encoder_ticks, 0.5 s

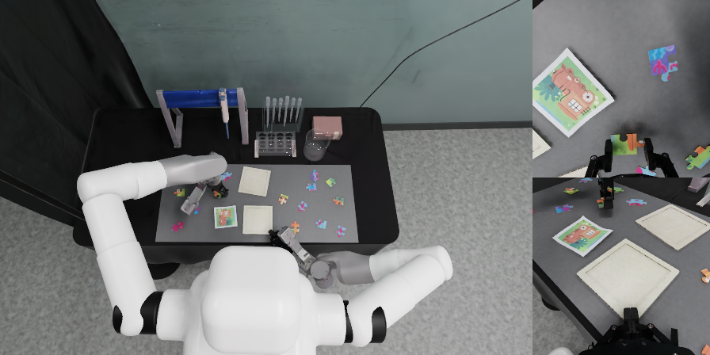R joints 54 56 -125 -119 48 -16 -39, 274 -47 18, 61 64 -47, 73 -69 0, 0. L joints -98 28 126 -84 46 -52 -31, 420 161 38, -1 1 -100, 50 86 0, 39. Camera 19 -30 1186, 38 1 -93, 4 -100 1
2664,2685,624,696,2592,1863,1600,0,928,2365,3487,1088,2571,1458,1698,39

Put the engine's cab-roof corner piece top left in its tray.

2664,2685,624,696,2592,1863,1600,0,951,2193,3444,1070,2157,1796,1397,32
